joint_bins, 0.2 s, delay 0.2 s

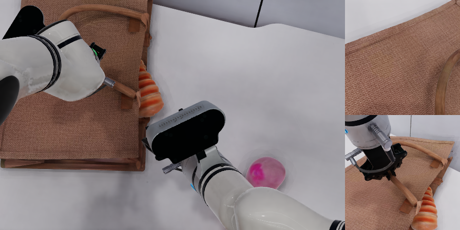R joints 62 91 16 96 -170 42 81, 401 31 140, 53 48 -69, 69 -72 3, 53. L joints -103 -98 48 -57 -150 20 65, 478 194 93, 34 16 -93, 91 -29 29, 6. Camera 110 -53 989, 34 9 -94, 26 -97 0

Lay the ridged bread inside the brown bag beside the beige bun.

125 129 130 127 130 128 124 255 133 129 125 131 128 128 132 0
